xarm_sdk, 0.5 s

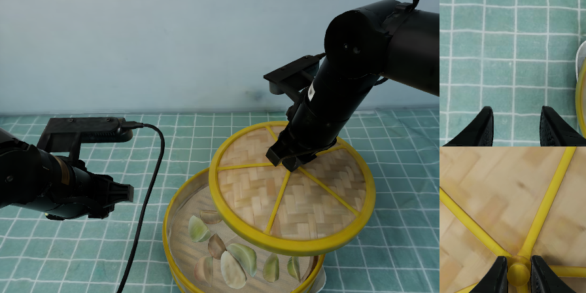R 323 -90 182, 18 14 -97, 60 -80 -1, 15. L 266 200 162, 41 -1 -91, -2 -100 0, 28. Camera 14 13 538, 69 2 -72, -1 -100 -3
right.set_servo_cartesian([323.4, -90.3, 182.3, -179.4, -13.3, 36.4])
right.set_gripper_position(126)
left.set_servo_cartesian([266.4, 199.7, 161.5, 179.9, -24.4, -0.9])
left.set_gripper_position(243)

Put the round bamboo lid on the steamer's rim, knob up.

right.set_servo_cartesian([280.5, -32.5, 174.2, -179.5, -13.5, 44.0])
right.set_gripper_position(0)
left.set_servo_cartesian([266.3, 199.5, 161.5, 179.9, -24.4, -1.0])
left.set_gripper_position(247)
